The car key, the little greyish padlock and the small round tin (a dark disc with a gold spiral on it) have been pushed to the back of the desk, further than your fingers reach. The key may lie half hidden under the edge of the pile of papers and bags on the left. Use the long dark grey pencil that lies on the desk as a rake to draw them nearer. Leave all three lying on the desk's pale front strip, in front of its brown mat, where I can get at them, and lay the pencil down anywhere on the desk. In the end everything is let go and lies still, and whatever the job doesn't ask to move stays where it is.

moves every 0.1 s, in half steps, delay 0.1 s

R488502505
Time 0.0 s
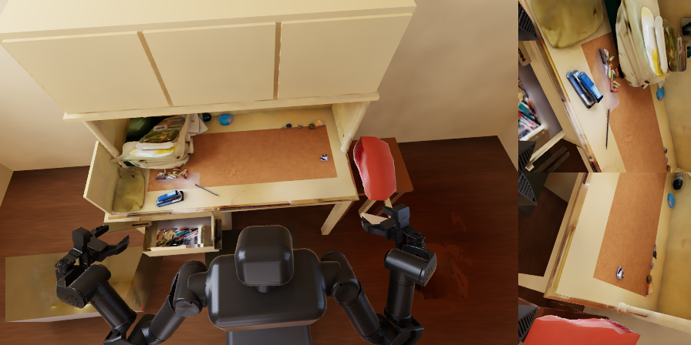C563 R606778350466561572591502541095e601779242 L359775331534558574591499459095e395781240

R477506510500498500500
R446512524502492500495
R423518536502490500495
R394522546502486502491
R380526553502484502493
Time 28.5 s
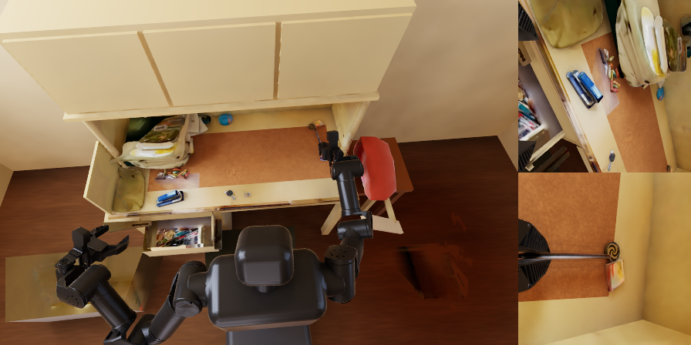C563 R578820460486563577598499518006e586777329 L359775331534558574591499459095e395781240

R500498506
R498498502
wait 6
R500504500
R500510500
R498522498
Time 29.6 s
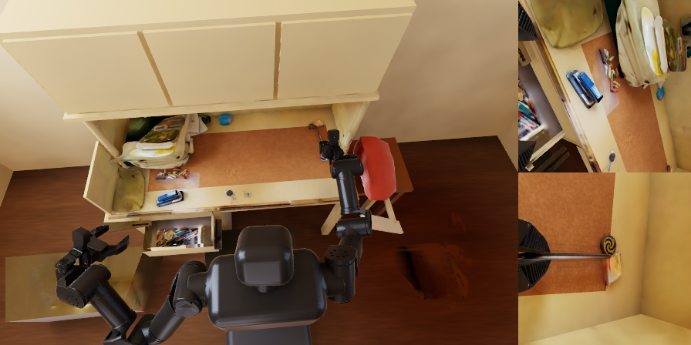C563 R578820461487562577598499517006e585776331 L359775331534558574591499459095e395781240

R498530496
R494526502
R493516510
R491504515
R491500515
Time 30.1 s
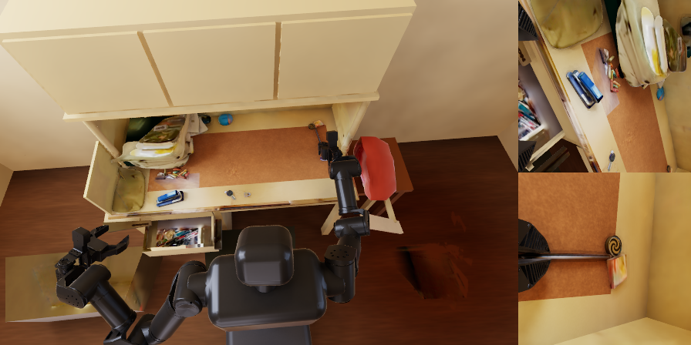C563 R577824463487562577598499517006e583776332 L359775331534558574591499459095e395781240

R491502515
R491502517
R493502517
R491502515
R491502517
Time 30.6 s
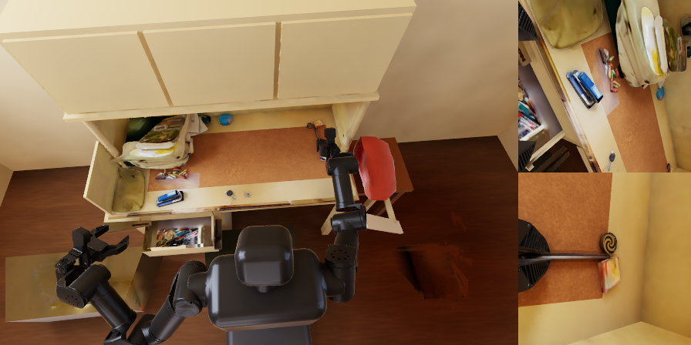C563 R575824467487562577598499517006e579772337 L359775331534558574591499459095e395781240

R489502517
R488502519
R488502521
R489502517
R491500513
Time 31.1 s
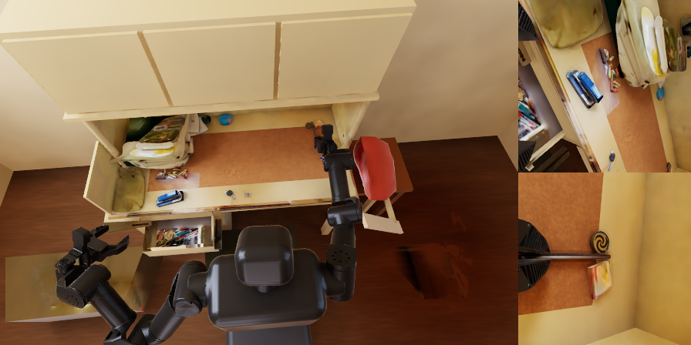C563 R572824472487562577598499517006e575767341 L359775331534558574591499459095e395781240

R498502506
hold
hold
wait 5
R496500502500496500496
R494500502498494500496
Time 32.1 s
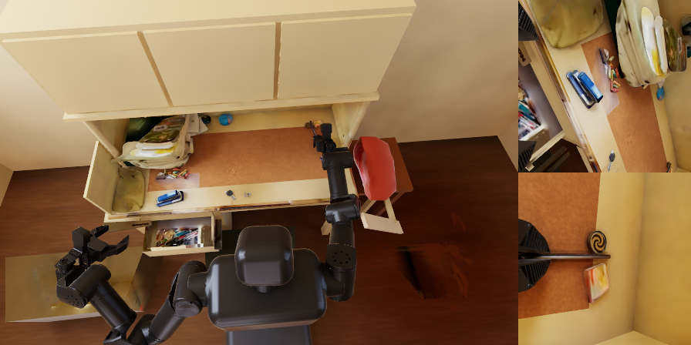C563 R571824473486562577598499519006e573764344 L359775331534558574591499459095e395781240

R484500501498490500496
R472500498500486500496
R464502495500484500496
R462502495500484500496
R456502495500484500496
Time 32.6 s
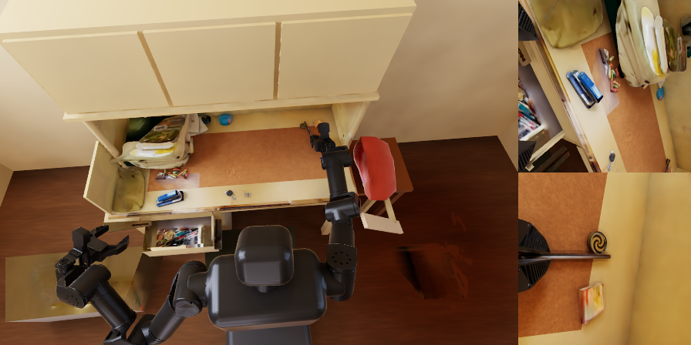C563 R564825472477563574595500530006e572763345 L359775331534558574591499459095e395781240

R446500494500482500496
R438500491500478500496
R437500489500476498496
R439500485500476498496
R439500483500476500496
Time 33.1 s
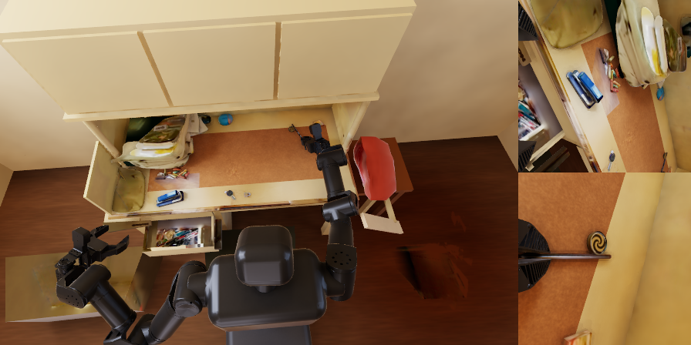C563 R550824470463563568588499548006e570763345 L359775331534558574591499459095e395781240

R439500481500476500496
R440504477498476500496
R440502475500474500496
R442500473500474500496
R446500470500472498496
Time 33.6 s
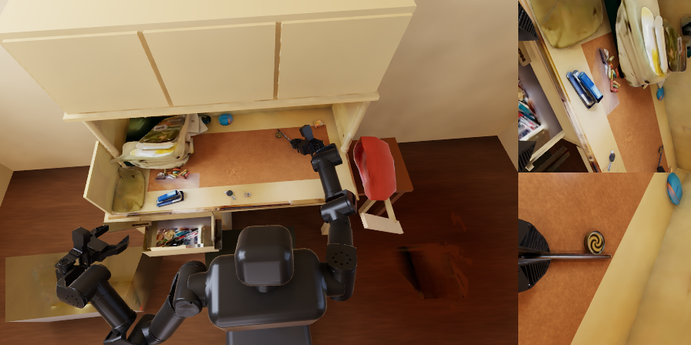C563 R535824464448563558574500567006e569764345 L359775331534558574591499459095e395781240

R446504466500472498496
R449506464500472500496
R451506462498472500496
R455506458498472498496
R453500458500470498496
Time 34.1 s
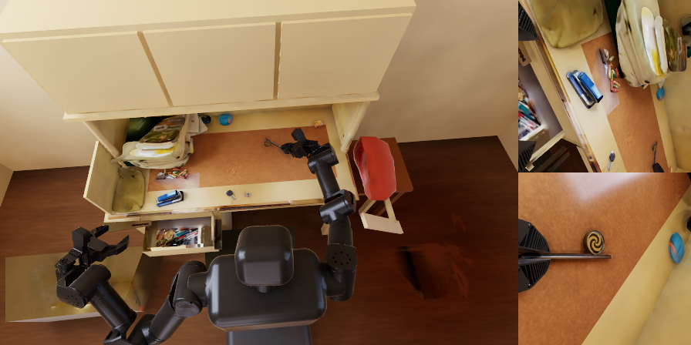C563 R521824454436564542555500584006e568764345 L359775331534558574591499459095e395781240

R459502453500468500496
R468504449500468500496
R474504448500470498496
R478506446500470498496
R478506442500468500496
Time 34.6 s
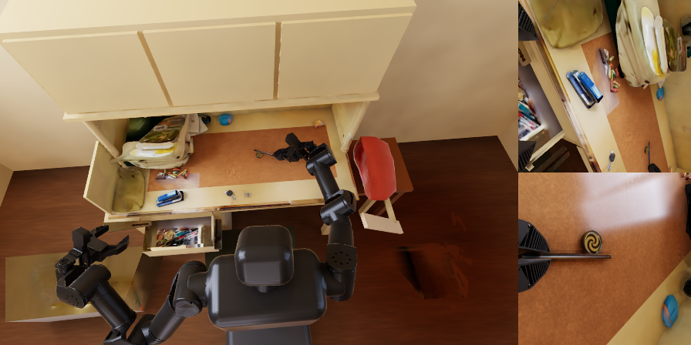C563 R512824441426564522528499596006e569765344 L359775331534558574591499459095e395781240

R483504440498468500496
R488506441498468498496
R490504441500468498496
R494504441500470500496
R497506440500470500496
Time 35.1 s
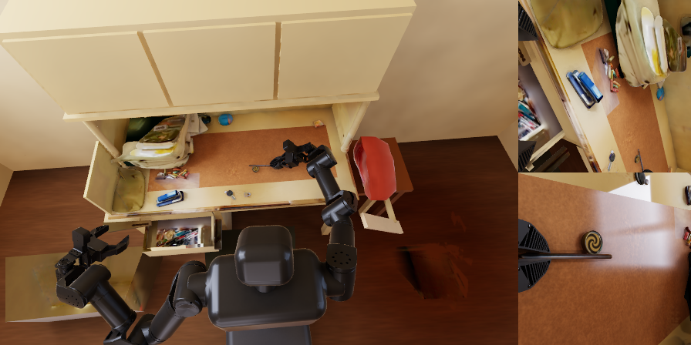C563 R509824426423564499499499600006e571767343 L359775331534558574591499459095e395781240

R499506438500472500496
R503504436500474500496
R509504431500482500496
R512504427500490500496
R511504431
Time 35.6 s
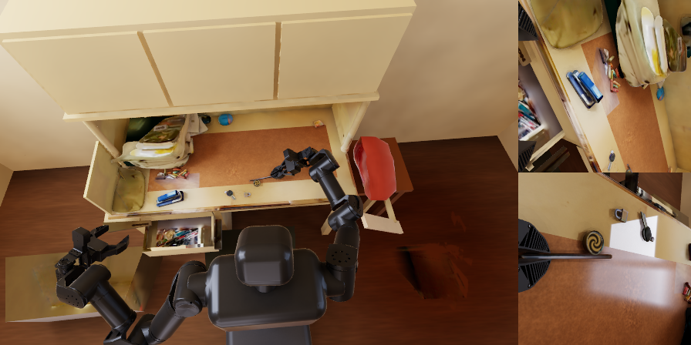C563 R510824409425565485480499598006e579771338 L359775331534558574591499459095e395781240

R507500438
R505500456
R504500472
R501500486
R500500494
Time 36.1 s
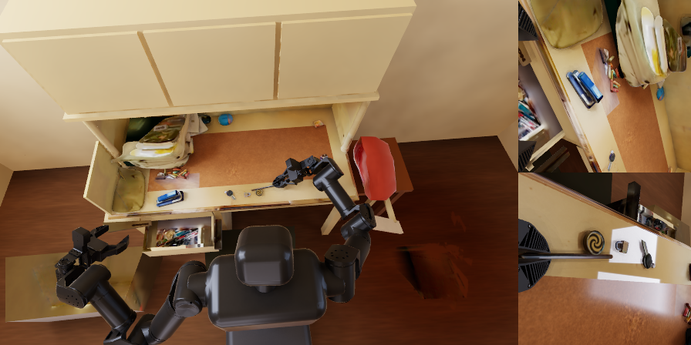C563 R512825400425565485479499598006e589774330 L359775331534558574591499459095e395781240

hold
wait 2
R499498510
R498494520
R495490542
R494492558
